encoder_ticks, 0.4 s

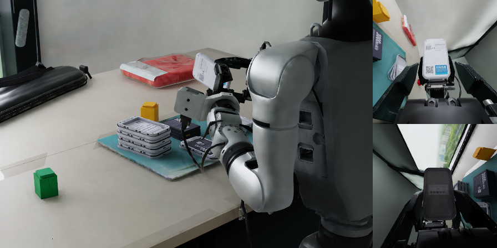R joints -19 -3 -21 -6 99 59 -7, 328 -40 140, 68 71 17, 24 0 -97, 59. L joints -6 2 -16 -16 -83 17 -1, 305 -16 136, 81 -56 19, -25 -2 97, 72. Camera -626 849 550, 71 -60 -37, -65 -76 0
1830,2013,1810,1978,3171,2723,1973,59,1977,2074,1871,1865,1099,2241,2039,72

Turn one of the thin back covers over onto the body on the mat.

1827,2019,1801,1976,3167,2732,1970,48,1961,2061,1819,1879,1114,2186,2061,73
